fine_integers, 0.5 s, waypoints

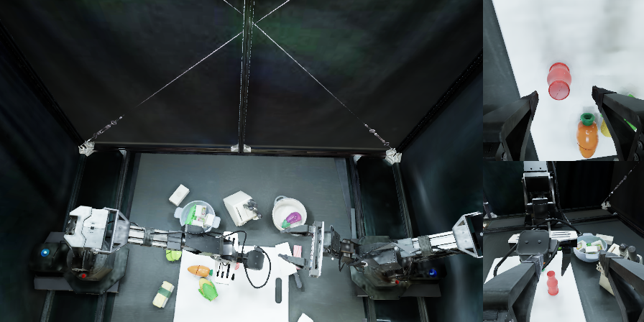R 23 -122 236, 15 99 -3, 99 -15 -1, 59. L -4 25 69, -3 -21 -98, -99 14 0, 59. Camera -216 17 1256, 44 -2 -90, 2 -100 2
2286,-12204,23575,-13512,-11454,-12903,5932,-427,2451,6909,19468,-22469,2020,5935

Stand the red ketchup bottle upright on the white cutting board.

2287,-12402,22840,-13626,-11646,-12854,6000,-17,5467,13836,19243,-22406,2308,6000
